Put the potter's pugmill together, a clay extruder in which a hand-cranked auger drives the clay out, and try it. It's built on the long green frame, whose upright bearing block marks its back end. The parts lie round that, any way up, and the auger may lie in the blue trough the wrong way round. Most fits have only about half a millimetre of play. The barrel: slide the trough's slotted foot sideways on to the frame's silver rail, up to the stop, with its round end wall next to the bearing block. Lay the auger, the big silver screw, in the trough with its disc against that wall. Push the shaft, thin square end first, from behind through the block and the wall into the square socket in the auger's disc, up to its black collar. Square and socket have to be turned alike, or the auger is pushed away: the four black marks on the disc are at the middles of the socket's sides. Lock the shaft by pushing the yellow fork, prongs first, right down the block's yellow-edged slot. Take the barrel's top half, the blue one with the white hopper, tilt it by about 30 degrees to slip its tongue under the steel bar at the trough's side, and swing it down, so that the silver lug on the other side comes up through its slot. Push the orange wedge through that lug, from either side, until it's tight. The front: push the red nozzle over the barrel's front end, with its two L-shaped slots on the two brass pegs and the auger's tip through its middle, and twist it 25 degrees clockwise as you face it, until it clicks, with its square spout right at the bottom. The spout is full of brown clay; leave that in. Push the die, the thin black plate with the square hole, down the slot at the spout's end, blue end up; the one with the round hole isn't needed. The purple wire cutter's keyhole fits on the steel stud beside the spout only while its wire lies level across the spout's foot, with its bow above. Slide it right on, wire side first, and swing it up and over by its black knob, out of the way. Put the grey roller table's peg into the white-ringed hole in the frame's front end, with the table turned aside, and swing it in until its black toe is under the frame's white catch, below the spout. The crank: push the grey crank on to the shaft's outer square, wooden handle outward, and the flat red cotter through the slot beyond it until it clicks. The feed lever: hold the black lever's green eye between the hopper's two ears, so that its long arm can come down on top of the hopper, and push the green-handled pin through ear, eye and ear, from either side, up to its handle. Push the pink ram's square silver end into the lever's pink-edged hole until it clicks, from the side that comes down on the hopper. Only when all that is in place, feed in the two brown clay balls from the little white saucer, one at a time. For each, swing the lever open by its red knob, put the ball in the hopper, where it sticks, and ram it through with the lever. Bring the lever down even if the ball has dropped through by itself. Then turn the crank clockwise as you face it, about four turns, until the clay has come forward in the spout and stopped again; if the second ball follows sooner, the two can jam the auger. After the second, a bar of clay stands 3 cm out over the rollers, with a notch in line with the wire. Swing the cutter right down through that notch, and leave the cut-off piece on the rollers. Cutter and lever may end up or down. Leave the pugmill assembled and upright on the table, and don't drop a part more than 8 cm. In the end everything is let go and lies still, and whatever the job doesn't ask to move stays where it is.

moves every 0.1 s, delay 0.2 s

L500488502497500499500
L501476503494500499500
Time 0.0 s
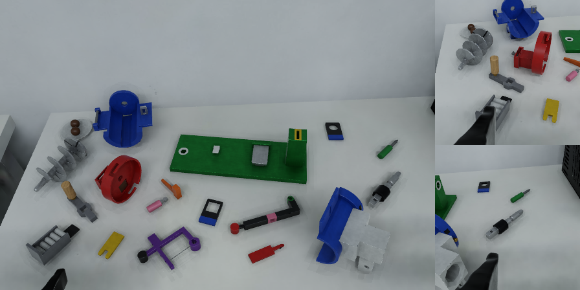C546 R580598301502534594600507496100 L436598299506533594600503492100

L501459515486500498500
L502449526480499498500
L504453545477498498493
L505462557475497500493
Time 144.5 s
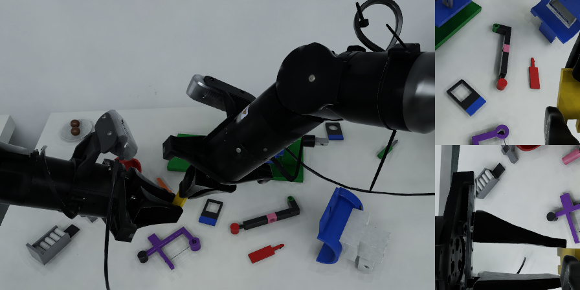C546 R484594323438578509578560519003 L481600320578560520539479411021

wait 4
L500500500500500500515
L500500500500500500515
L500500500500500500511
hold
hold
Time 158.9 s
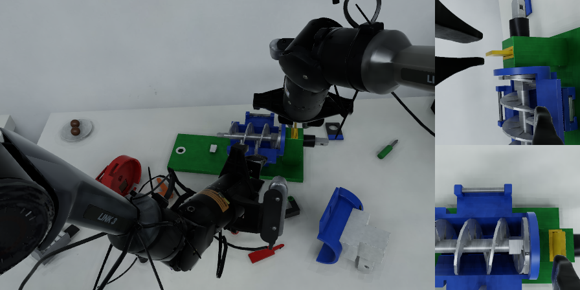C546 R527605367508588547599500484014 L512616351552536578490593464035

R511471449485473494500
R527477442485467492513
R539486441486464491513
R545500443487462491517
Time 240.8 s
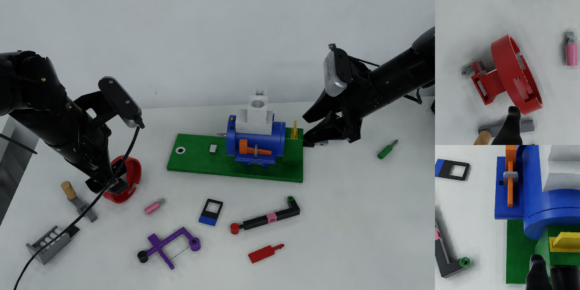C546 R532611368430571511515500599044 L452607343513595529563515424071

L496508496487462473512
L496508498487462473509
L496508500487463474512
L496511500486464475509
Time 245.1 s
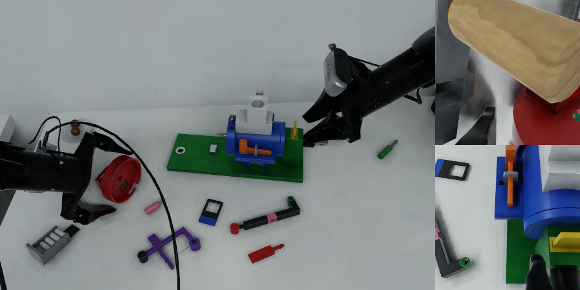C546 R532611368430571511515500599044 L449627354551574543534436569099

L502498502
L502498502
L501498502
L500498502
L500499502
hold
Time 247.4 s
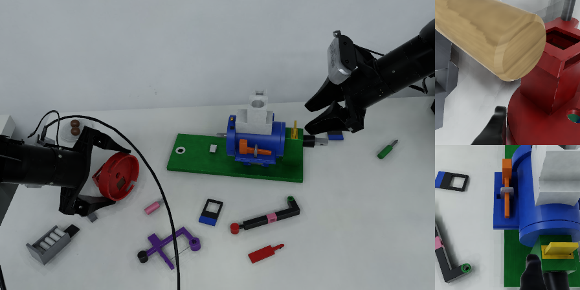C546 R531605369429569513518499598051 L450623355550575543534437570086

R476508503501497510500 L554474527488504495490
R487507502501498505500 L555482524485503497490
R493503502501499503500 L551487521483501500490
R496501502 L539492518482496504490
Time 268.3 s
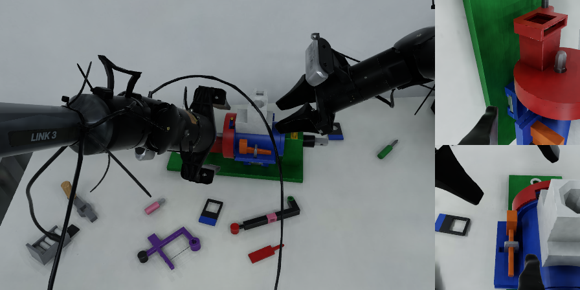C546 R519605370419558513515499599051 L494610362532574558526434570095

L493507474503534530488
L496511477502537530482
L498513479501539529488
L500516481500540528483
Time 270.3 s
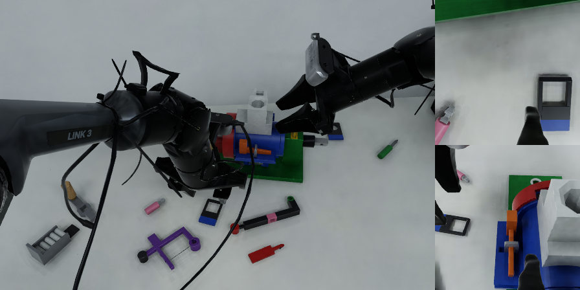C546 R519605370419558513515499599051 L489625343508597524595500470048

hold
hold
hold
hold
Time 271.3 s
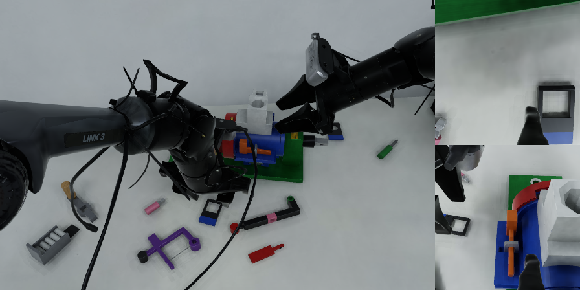C546 R519605370419558513515499599051 L491629344508597524595500469048

L500512504
L499509503
L498508503
L498508503
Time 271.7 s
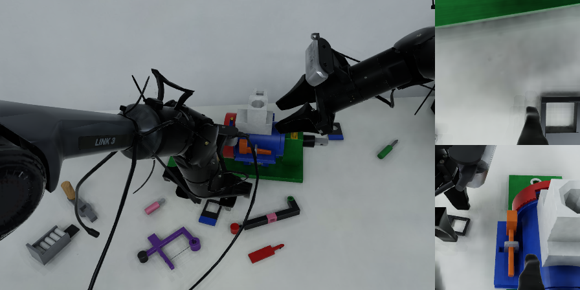C546 R519605370419558513515499599051 L491633345508597524595500469048

L498506503
L498506503
L498507503
L498506503
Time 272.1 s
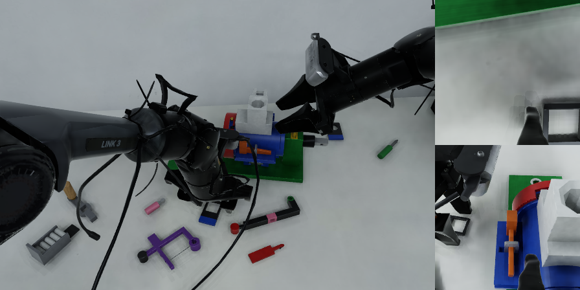C546 R519605370419558513515499599051 L491635345508597524595500469048

L498503503
L497503502
L497503502
L498503502
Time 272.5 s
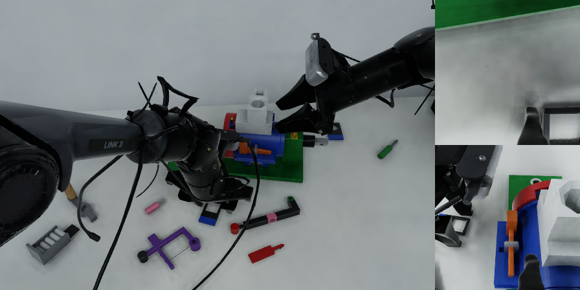C546 R519605370419558513515499599051 L492636346508597525595500469048

L498503502
L498503501
L498503501
L498503500
L498503499
L498503499
L498502499
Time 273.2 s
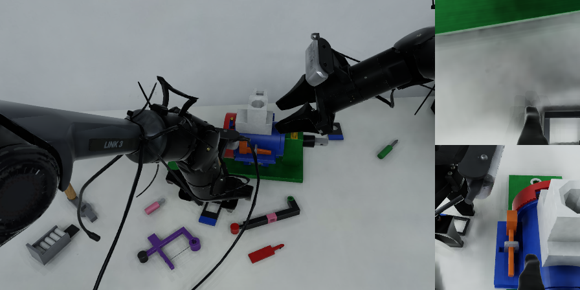C546 R519605370419558513515499599051 L492636346509596525595500469048

L498502499
L498502499
L498502499
L498502499
L498502499499500501470
L498502499499500501470
L501502497499500501482
L503501496499501501489
L503501496499501501489
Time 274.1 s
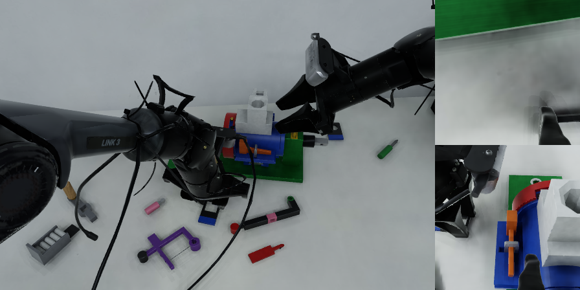C546 R519605370419558513515499599051 L490636347508596526595500470029

L502501496499501501489
L502501496
L502501497
L502501498
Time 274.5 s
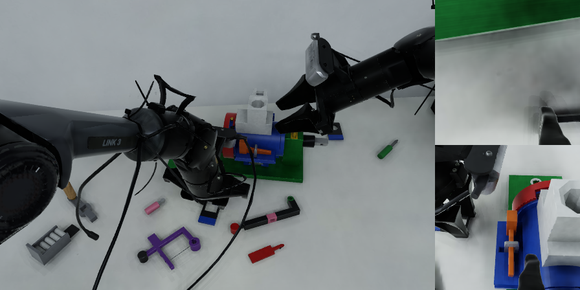C546 R519605370419558513515499599051 L490636347508596526595501469029

L502501498
L502501498
hold
hold
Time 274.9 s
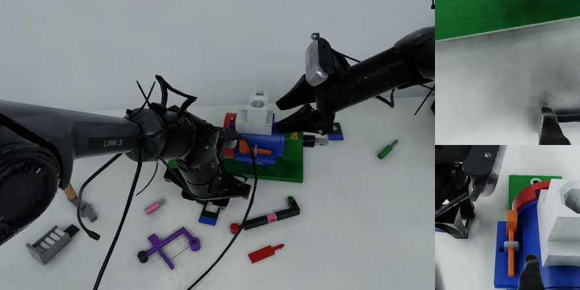C546 R519605370419558513515499599051 L491636347508596526595501468029

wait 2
R504494496495504501500
R508487491491507502500
R508486483481514504500
R507487478473519505500
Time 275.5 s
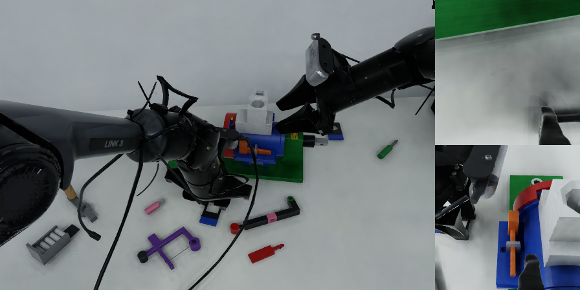C546 R520604369419558513516501599051 L491636347508596526595501468029

R504493475467523505493
R501497475465524505493
R501500476465525505488 L499490501501498498490
R500501476465526505492 L500480502501495496490
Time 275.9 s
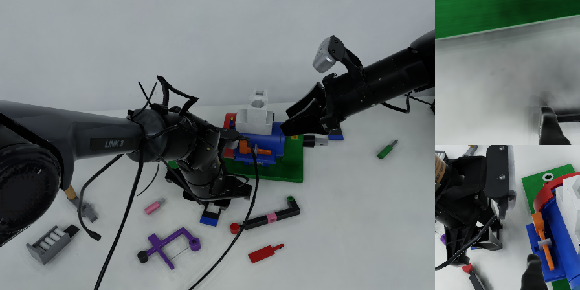C546 R522601361420559512535530589047 L491636347508596526595501468029

R501501475466526505488 L503463500499488488490
R501501474466526505491 L506445498498481481490
R502503473467527505488 L515438503497476473490
R503504472467527505492 L520441508496473469490
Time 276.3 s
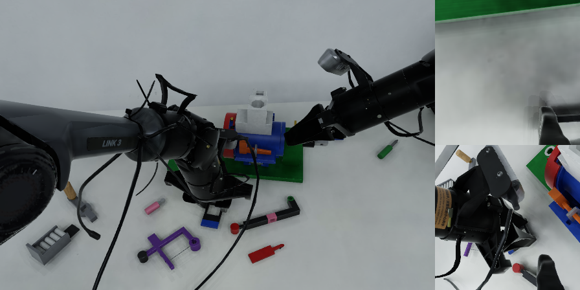C546 R523602352421560511555561557032 L492634344510597522597496475029

R502506474470525505495 L528455513494472468490
R501507477474523504500 L533464518492472469490
R498508485481517503500 L537469522492474472490
R495509491487512503500 L539472525492477475490
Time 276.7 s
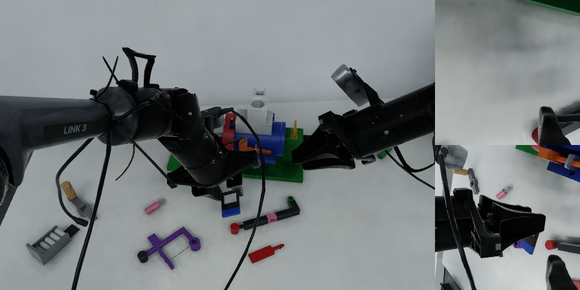C546 R524604342422561511562577515022 L500623343531593518595468505029

R496506498493507502500 L531474523495483481490
R497502500497504501500 L523474520498488486490
R499500502 L512476515501493491490
L506477513503496494490
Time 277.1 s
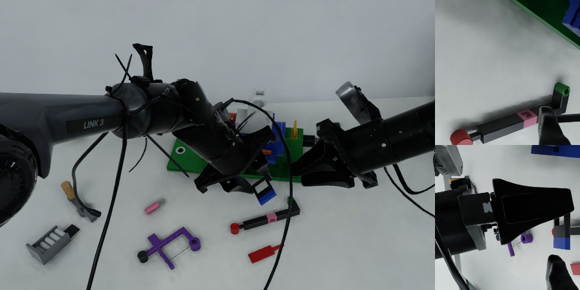C546 R523606339422562512562579496022 L512621346547587515581451532029

L502479511505498496490
L501479511505499496490
L501479511505499497490
L500479511506499497490
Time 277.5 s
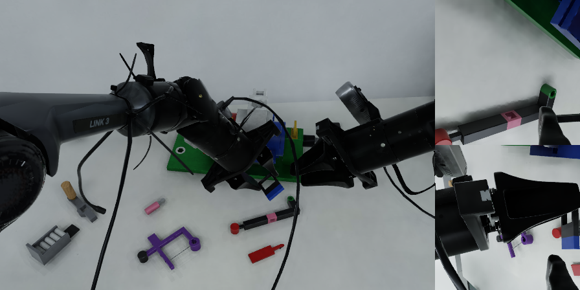C546 R523606339422562513562579495022 L514620347549586515578449536029

L499481510505499497490
L498485508504499498490
L499490506503499499490
L499495504
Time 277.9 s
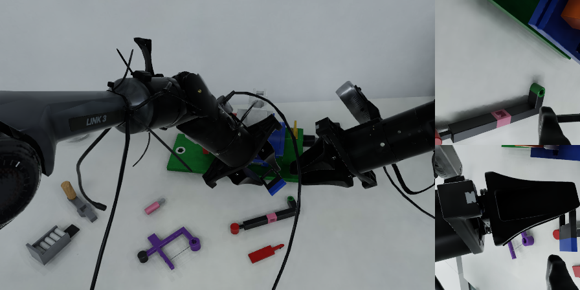C546 R523606339422561513561579495022 L515617348551585517577447535029

L499498502
L499500502
hold
hold
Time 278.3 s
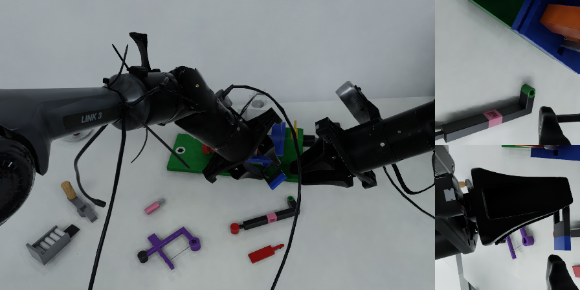C546 R523606339422561513561579495022 L515615349552584518576445534029

hold
hold
hold
R493505500
R487509500499500501500
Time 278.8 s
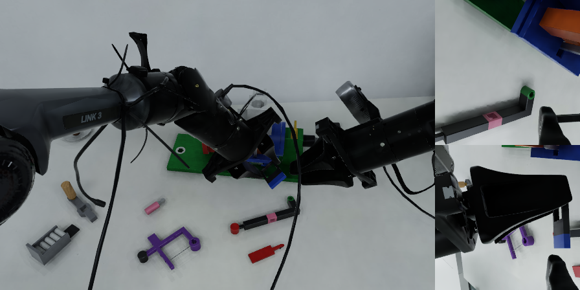C546 R523606339422561513561579495022 L515615349551584519576445534029

R488509499
R489511500
R490511501
R490510502
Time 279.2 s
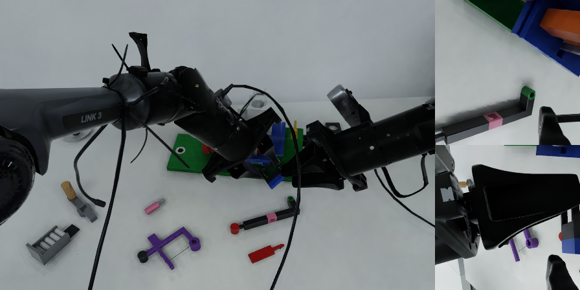C546 R520607339422561513560579494022 L514615349551584519576445534029

R491509502
R494507502
R495506503
R494506503
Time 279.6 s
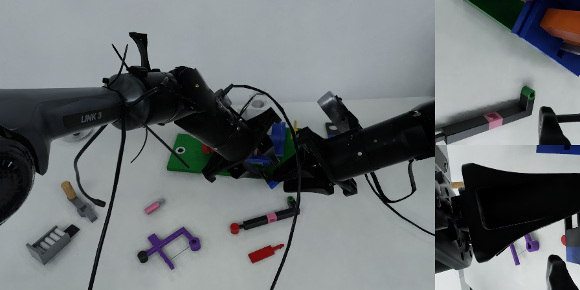C546 R517610339422561513561579493022 L514615349551584519576445534029

R493506503
R494505503
R497503504
R498501504
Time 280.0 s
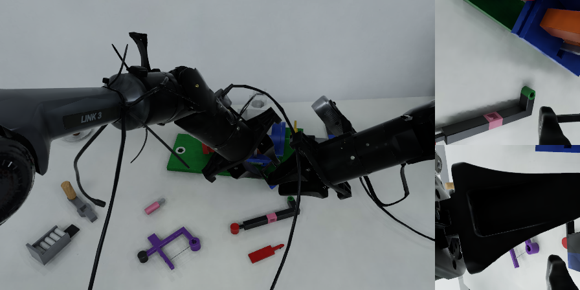C546 R515612339422561512561579493022 L514615349551584519576445534029

R499500504
R499499503
R499499503
R499500503
R499500502
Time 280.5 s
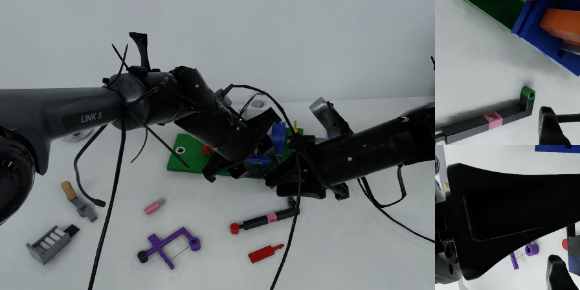C546 R515613339422561513561579493022 L514615349551584519576445534029

hold
hold
R500500500500500501478
R500500500500500501478
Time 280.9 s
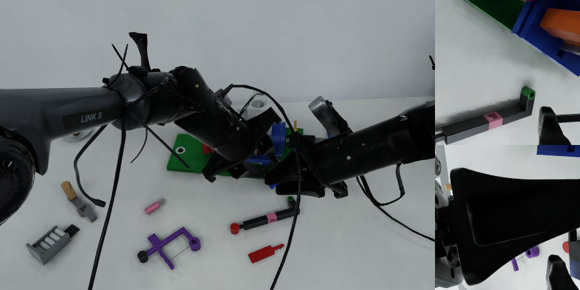C546 R514613340422561513561579494022 L514615349551584519576445534029

R500500500500500500491
hold
hold
hold
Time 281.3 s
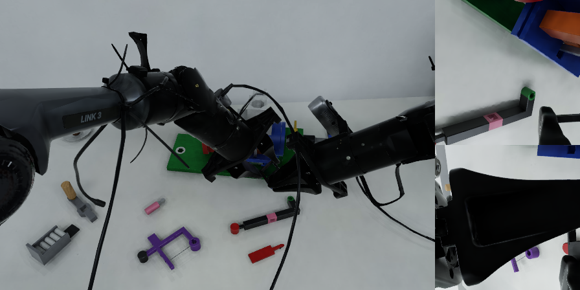C546 R514613340422561513561579494004 L514615349551584519576445534029

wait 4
L500500500500500500515
L500500500500500500515
L500500500500500500511
hold
hold
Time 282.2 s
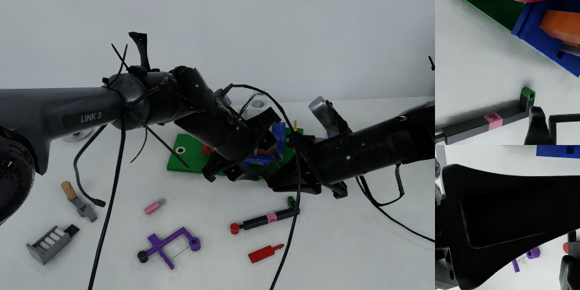C546 R514613340422561513560579493004 L514615349551584519576445534042

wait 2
L495493498
L491486496
L486480494
L483480492
L487490491
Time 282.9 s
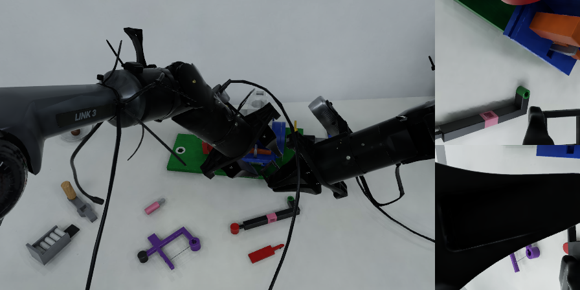C546 R514613340422561513561579493004 L514612350552583521576444534043

L492498492498501502500
L495504493498501502500
L496505494498501502500
L497505494
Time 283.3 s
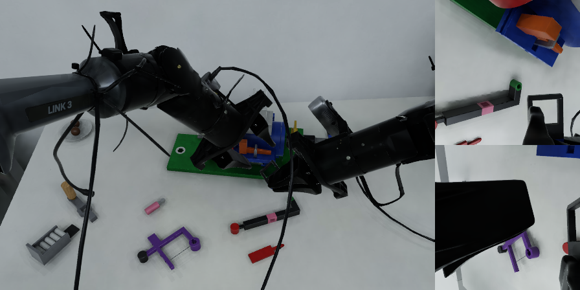C546 R514613340422561513561579493004 L511607349552583521575444534043

L497504494
L497503495
L498502497
hold
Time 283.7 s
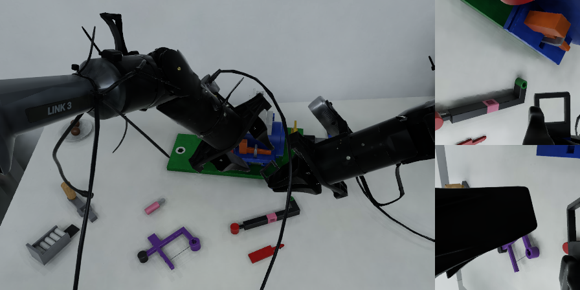C546 R514613340422561513561579493004 L510608348551583520576445534043

hold
hold
L488499500504501503500
L476499500509503507500
L457503507519507515500
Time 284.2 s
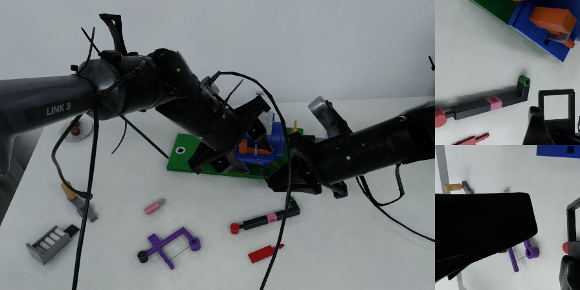C546 R514613340422561513561579493004 L510608347551584519577446534043

L444507515528510522500
R498496506508493495496 L437510522532512527500
R495492513517486489496 L436509525533514530500
R490484512524477484496 L446506522533519528500
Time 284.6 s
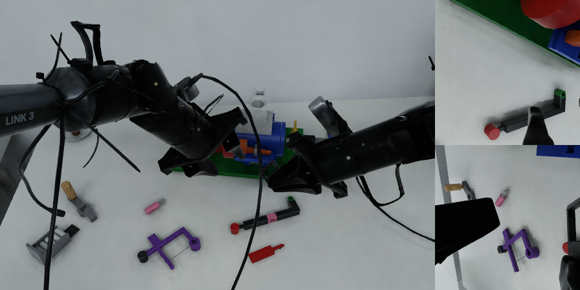C546 R514613340422561513561579494004 L496610348538587531587455519043

R487478507527473481496 L456503518532524526500
R486474500526470480496 L467501512530529524500
R486473496525470480496 L473501509528532523500
R488476494524470479496 L473501508527530527500
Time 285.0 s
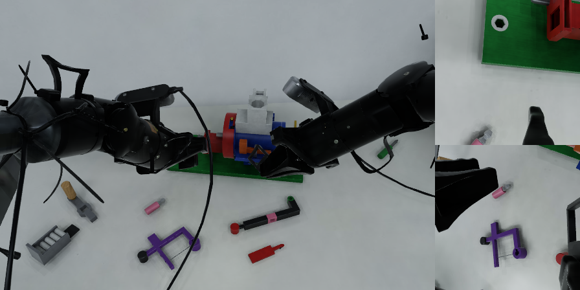C546 R510607343429570509569565531004 L477613353522582553598483486043

R493485494515480485496 L481499507519520516500
R494487495515480484496 L479498507519520516500
R493489497517477482496 L476498507520523519500
R493488500521473479496 L472500506523527524500
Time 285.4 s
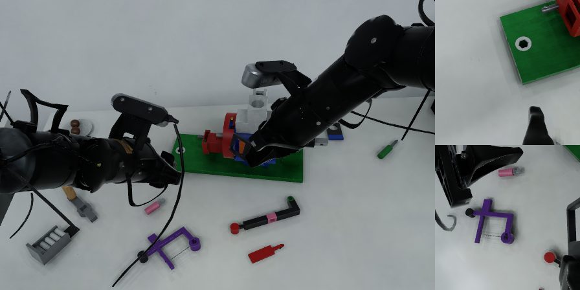C546 R506600341442581507564539566004 L468615354520573565589514457043

R492491502523471477496 L480502501524531523500
R493496505523470476496 L488502497523534521500
R493502509522470475496 L499504493521537519500
R494504512522471474496 L506507490519538517500
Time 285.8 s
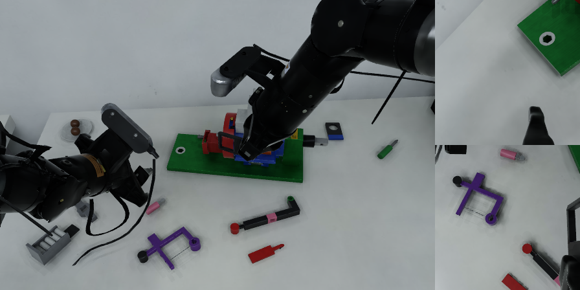C546 R503595340458590512544509589004 L459615355524563574566545440043

R494506516522471473496 L508506492520538516500
R493506519522471473496 L507504495523537515500
R493506522522471473496 L507503497525537515500
R492506523521471472496 L508502498527536514500
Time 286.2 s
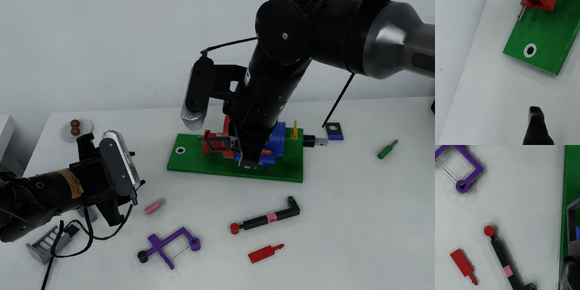C546 R500595344478594524509477597004 L458617353543553573527569433043

R492505525521471471496 L507500499526532512500
R491504526520471471496 L506498501526528510500
R490504527520472470496 L504498501520520507500
R490503528520473469496 L503499501515514504500
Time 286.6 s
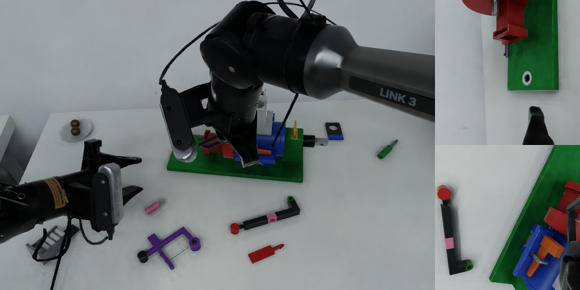C546 R498597351495591542466459585004 L460618351562543565492586450043

R489503529520474468496 L502499502509508501500
R488502530520474468496 L502498503505504500500
R486503531519475467496 L502498503503502499500
R484503533519475466496 L501498503
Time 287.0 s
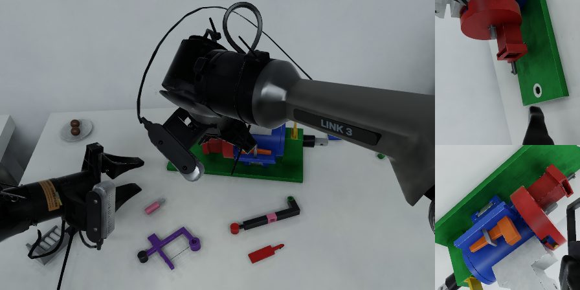C546 R494598359507579561429461559004 L460618351569538561480592466043

R483508536519476467496 L501498503
R482512537518477468496 L501498503
R486515532514483476496 L501499502
R489516527510488484496
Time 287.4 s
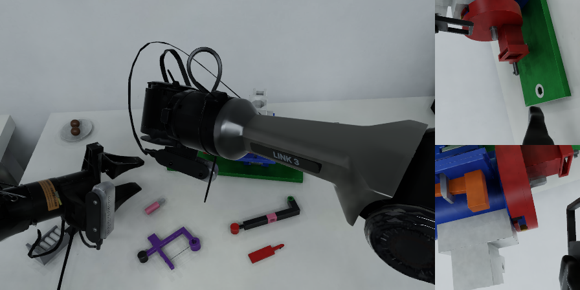C546 R491600370515561578406484530004 L460617351570537561479592467043

R493515517506493492496
R495515510503496497496
R498514506
R499514504
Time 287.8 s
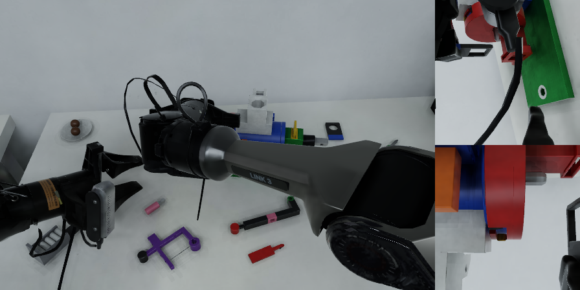C546 R487605376514550585401500516004 L461617352571536561480593468043

R499511503
R500510502
R501508502
R500507502
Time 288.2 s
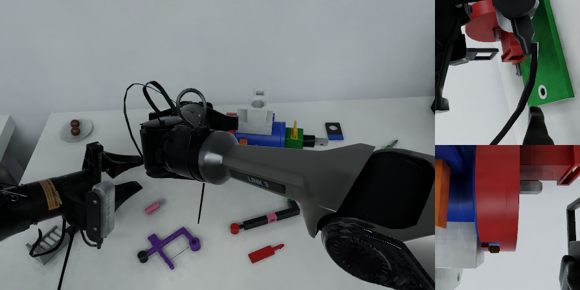C546 R487607377512549586401500514004 L461617352571536561480593468043

R500507502
R500507502
R501506502
R501504501
R500502500
